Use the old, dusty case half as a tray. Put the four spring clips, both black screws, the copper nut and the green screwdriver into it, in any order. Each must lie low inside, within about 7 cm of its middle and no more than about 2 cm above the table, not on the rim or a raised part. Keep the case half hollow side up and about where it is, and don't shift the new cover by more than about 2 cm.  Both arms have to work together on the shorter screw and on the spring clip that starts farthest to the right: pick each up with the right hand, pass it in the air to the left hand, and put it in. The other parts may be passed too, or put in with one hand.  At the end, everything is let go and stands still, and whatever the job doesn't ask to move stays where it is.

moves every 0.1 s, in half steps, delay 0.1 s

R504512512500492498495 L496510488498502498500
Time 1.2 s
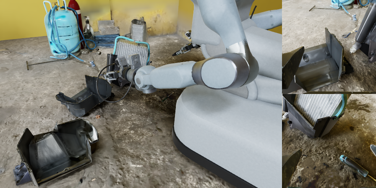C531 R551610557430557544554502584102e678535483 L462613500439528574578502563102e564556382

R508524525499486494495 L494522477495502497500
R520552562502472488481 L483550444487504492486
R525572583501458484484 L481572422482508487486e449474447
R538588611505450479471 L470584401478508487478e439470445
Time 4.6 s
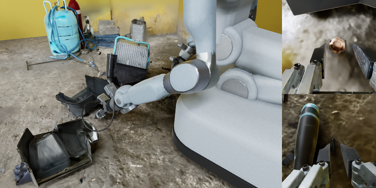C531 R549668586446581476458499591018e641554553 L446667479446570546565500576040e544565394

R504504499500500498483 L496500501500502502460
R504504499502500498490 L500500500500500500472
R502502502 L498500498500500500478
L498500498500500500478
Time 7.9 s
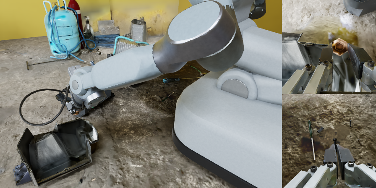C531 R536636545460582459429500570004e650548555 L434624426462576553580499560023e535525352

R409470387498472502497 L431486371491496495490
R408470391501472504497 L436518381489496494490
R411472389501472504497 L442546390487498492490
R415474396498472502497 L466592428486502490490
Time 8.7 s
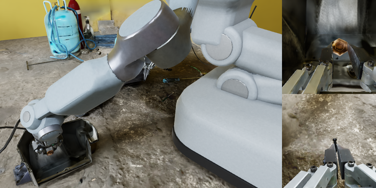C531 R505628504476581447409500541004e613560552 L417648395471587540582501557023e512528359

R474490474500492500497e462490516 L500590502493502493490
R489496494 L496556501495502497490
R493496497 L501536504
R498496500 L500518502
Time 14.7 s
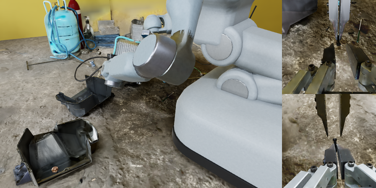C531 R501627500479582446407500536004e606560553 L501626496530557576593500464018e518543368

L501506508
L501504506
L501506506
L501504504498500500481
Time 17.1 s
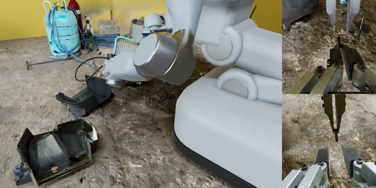C531 R503624502479581446407500536020e609558555 L499625494526560576595498469006e519541366

R547466565502524502500e585472535 L424484391480472499495
R558488562500542500500e619480511 L419492387480470499495
R584518559500550498500 L415496384478470500495
R586526559498552500500 L414496382477470498495
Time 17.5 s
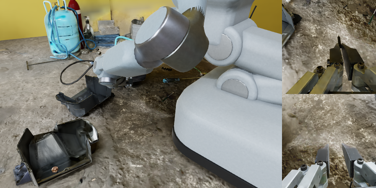C531 R512619516468582452416499555021e626554558 L484623473512569571599494489006e521527355

R593532560498554500500 L410494383480470499495
R591534562500554498500 L410496383478470500495
R595534562500554498500 L410498379477470498495
R593534564498554498500 L408496381478470500495
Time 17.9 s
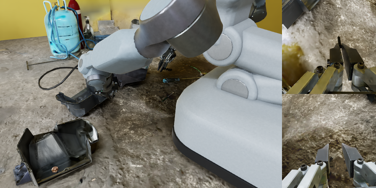C531 R528626530451581468444499583021e654549549 L466622450499579561599492512006e523517350

R595536564498554498500 L408498379478468500495
R596536566500554498500 L410496381480468499495
R598538565500554498500 L408496381479470497495
R593536564498554498500 L410496381477470498495
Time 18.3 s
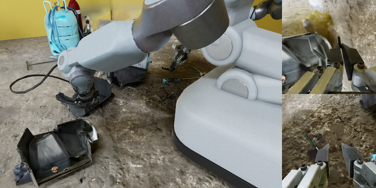C531 R546632544443581489479499598021e672542533 L449621426489588547594494534006e524513348

R596538566498554498500 L411518387478466500495
R596540570500556498500 L418542394477464498495
R583548564500556498500 L446586426486478498495e447516521
R566552556498554498500 L464618455496494501495e442530531
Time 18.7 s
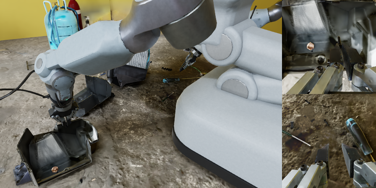C531 R563639558442581511518499598021e680539515 L432627406481593530584500554006e519515350

R536568547498534498500 L495642470
R515580544500516498500 L501644482
R495576535500506498500 L502618498
R483566519 L502598498
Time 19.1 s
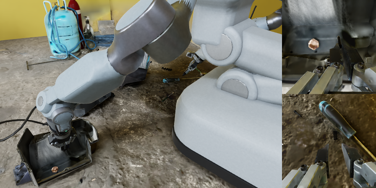C531 R569652567446581522538500593021e675545506 L429652401481594529584500555006e512525357

R483546507 L498562498
R488530504 L500542500
R496516501e496504513 L498518500
R498506500e500500510 L500506502
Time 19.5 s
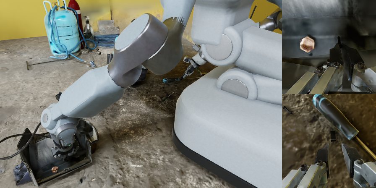C531 R566660569447582522538500592021e670550508 L429664401481594529583500555006e510534363

L502502502500500498514
L500502502500500498509
L500502502500500500506
hold
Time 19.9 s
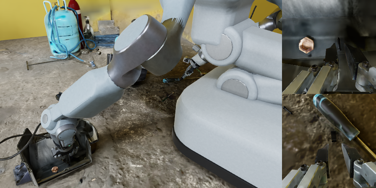C531 R566660569447582522538500592021e670550509 L429664401481594529583500555014e510534364

hold
hold
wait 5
R492512501
R486524504
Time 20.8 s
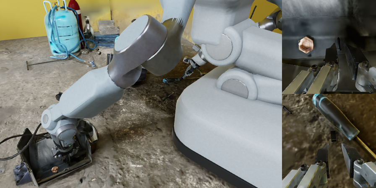C531 R566661570447582522538500592021e669550509 L429664401481594529583500555014e510534364

R486522502
R490518502
R490516502
R490514502
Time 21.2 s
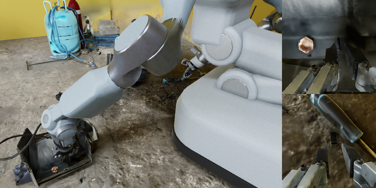C531 R564664570447582522538500592021e667553510 L429664401481594529583500555014e510534364

R490514502
R490514502
R490512502
R492510499
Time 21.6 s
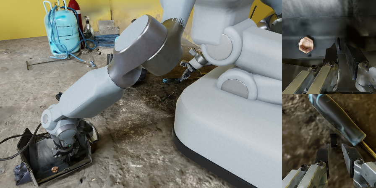C531 R562667571447582522538500592021e664555511 L429664401481594529583500555014e510534364

R494506499500500500479
R498502498500500500479
R502502498500502500487
R500500498500502500493
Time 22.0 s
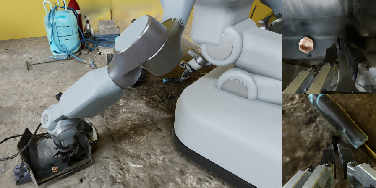C531 R561668571447582522538500592008e663555511 L429664401481594529583500555014e510534364

R500500498500500500493
R502500498500500500493
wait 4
R506484497 L500482500502498502500
R512468496 L500464500505498503500
R517426491 L498424498509496507500
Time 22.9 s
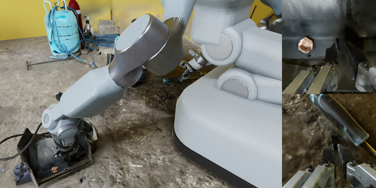C531 R562667570447582522538500592008e665554511 L429662401480593530583500556014e512532362

R522392486 L496390499514494512500
R501386465500486502493 L500368502517494516500
R478398449500474502493 L507360507519494515500
R445426432501456504493 L525368528523502515508
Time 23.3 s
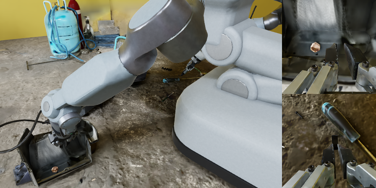C531 R565649565447582519533500594008e674546511 L429641401471588538580500560014e520521352

R424448419501442504493 L540380548527510516508
R409464413500438502493 L565418577526528512506
R401468411502438502493e455514612 L578446593526544510500
R396470407500438502493e434524610 L587472604523550506500
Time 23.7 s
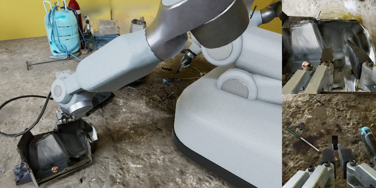C531 R551640548443582497495500600008e674543526 L438620413469575558588498548021e532512346

R398470409500436502493 L591490603521546505500
R397472413500438502493 L593492611521544505500
R402474416502438502493 L591492613521544507500
R399474413502438502493 L591490613519542505500
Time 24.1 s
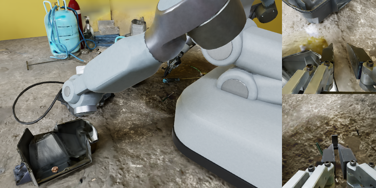C531 R532635529450582472452501588008e657549544 L456616434488564576599498517021e530514347

R397474413500438502493 L591490611517540503500
R402474416500440502493 L591488613511534502500
R407478424502442502493 L593490613502528502500
R422484440502452502493 L594490617500526500500
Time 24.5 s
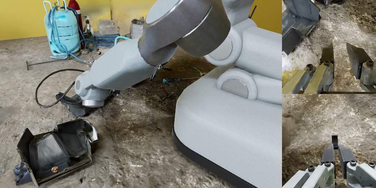C531 R513629510466581453419501559008e629556554 L474615456507557582600500491021e525518350

R436486454502462502493e383506502 L594490619502526498500
R461494474502476500493e425502498 L583508616502526500500
R473496482500486500493 L573522614500526500500
R489502498502494498493 L552532595500520500500
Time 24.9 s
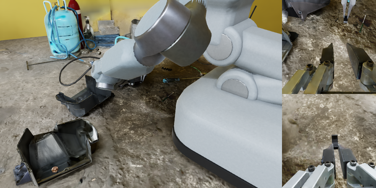C531 R502627500477581446408499539008e609558556 L490615475520558579597500475021e520524354

R494500501 L537532577502516500500e488572553
L520532547500508498500
L509522531500504498500
L502512512
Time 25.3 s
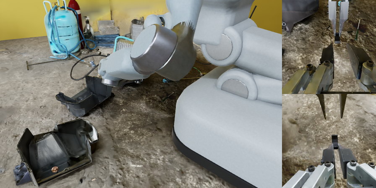C531 R501627499479582446407500537008e606558556 L499622491529557577593500464021e517538364

L500506502
L500504498
hold
hold
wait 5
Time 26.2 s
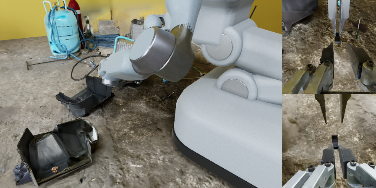C531 R501627500479582446407500537008e606558556 L499623492530557576593500464021e517539365

L503508508
L506514513
L506512513
L504510512
L502508512
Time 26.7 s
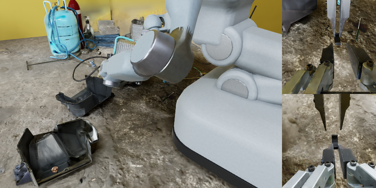C531 R501627500479582446407500537008e606558556 L500625494530558576593500463021e517541367

L504508514
L504510512
L503506508
L501504506
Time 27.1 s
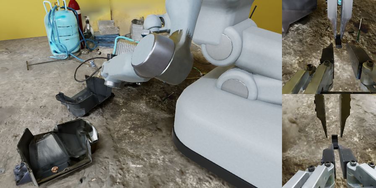C531 R501627500479582446407500537008e606558556 L501627496530558576593500463021e517543368

L501504508
L501502506500500500478
L500500502500500500478
L498500500500500500487
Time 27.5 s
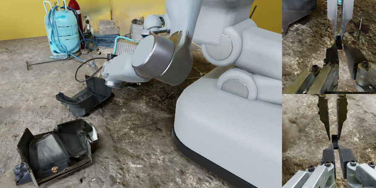C531 R501627500479582446407500537008e606558556 L501627497530558576593500463011e517544369

L500500500500500500492
L500500500500500500492
L500500500500500500492
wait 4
R500500500500500500514
R500500500500500500514
R500500500500500500512
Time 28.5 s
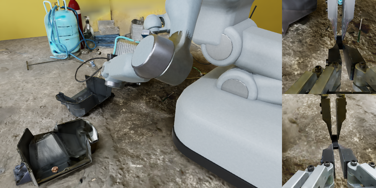C531 R501627500479582446407500537013e606558556 L501627497530558576593500463008e517544369

hold
hold
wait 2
R503494504 L494490487498496500492
R506488509 L485482472496492501492
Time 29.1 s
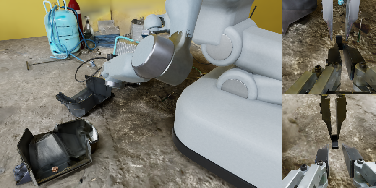C531 R501627500479582447407500537021e606557556 L501627497530558576593499464008e518543368

R509470521 L458476438492480499492
R513456530 L436476413488472498492
R524450551499502504509 L418486394485468496492
R538450563497506505509 L410490391485466496492
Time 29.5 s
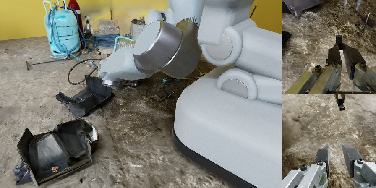C531 R504621505479582446407500537022e609555560 L491623484519562576598496479009e519534360

R554470570496512503511e581464538 L405498386484464499492
R561484565494514503506e592464530 L403496388484466499492
R568498568496514503508 L405496388483466497492
R567500566497514505506 L399496385484464499492
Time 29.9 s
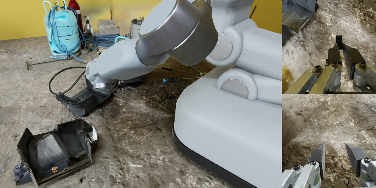C531 R514616519472579446410499544034e625548566 L472622462503570572600492504009e523523352

R567500566495514505508 L401498384484464499492
R569500566494516503506 L401496384483464497492
R568502568496516503508 L401496386483464497492
R568502568496514503506 L401496386484464499492
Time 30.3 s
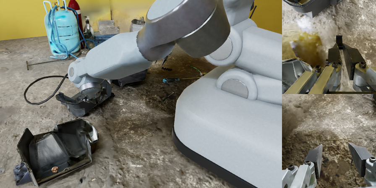C531 R527616533464577447416498554043e642541567 L453621440488578562595491530009e526518349

R568502568494516503508 L401496386484464499492
R568504572494516503506 L401496386483464497492
R572508572496516501508 L399494387483464497492
R571506574496516501506 L395492387486464498492
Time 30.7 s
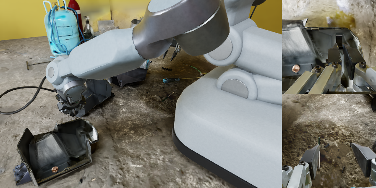C531 R540615547456573448422498562052e656531567 L434621417477585547584493554009e526517349

R572506572496516503508 L402514392484462499492
R571506574496516503506 L406536395482458499492
R570508568496514501513e533462493 L436580429489476498492e443520525
R566506569496514501510e527468494 L459614456498492498492e433528537
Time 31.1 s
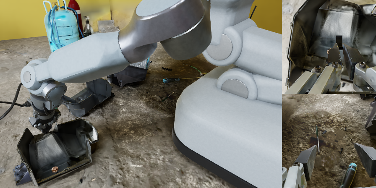C531 R553616561449570451429498570061e665520567 L416626397467589531568499574009e519521352

R558506558496514501507 L487638468
R553506552496512501500 L501642484
R541504538496508501500 L502620498
R536506533498506498500 L500598498
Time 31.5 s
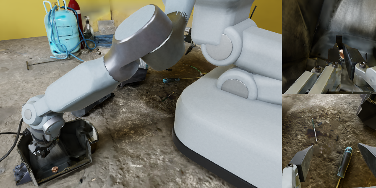C531 R563616572444568453435499576070e669515567 L413652393468590529567500575009e510530361

R524502521 L495560497
R516502514500504500500 L498538498
R507500507 L496516499
R506502501 L498506500
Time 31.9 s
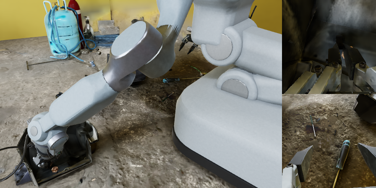C531 R567616576442568454438499578070e670513567 L412663393468590529566500575009e507538369

L500502500500500502514
L500500502500502502511
L502502502500500500509
hold
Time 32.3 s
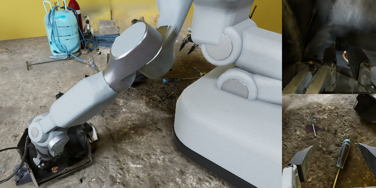C531 R567617576442568455438499578070e670512567 L412664393467590529566500575018e507539369

hold
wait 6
L500482500502502502495
L500464500503504504495
L497424496505510505500
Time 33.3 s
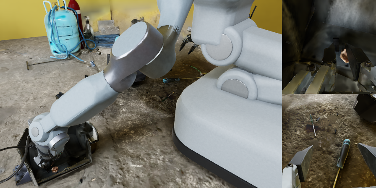C531 R567617576442568455438499578070e670512567 L412663393467590530566499575018e508538369

L498392498507514509500
L498368500510516511500
L509364509512518510500
L523378533512524512500
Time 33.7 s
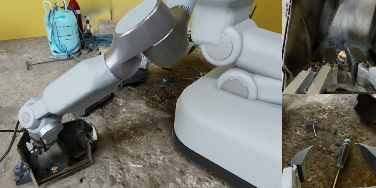C531 R567617576442568455438499578070e670512567 L412640393464585539572499569014e512524357

L540396558514530512500
L563438591518536509500
L572472608520540509500
L583502614519540505500
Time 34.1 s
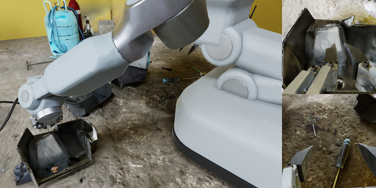C531 R567617576442568455438499578070e670512567 L420622407468576556586499551014e517514350

L581516615517536503500
L580518621517536503500
L582516621517536503500
L580516621517536505500
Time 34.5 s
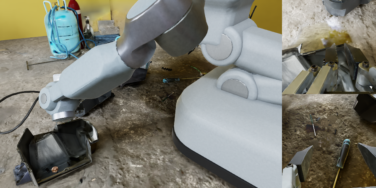C531 R567617576442568455438499578070e670512567 L436624430482568571596497527014e517519352

L578516621519536505500e493554532
L578516621515536504500
L573518618513534504500
L574516620499536508500
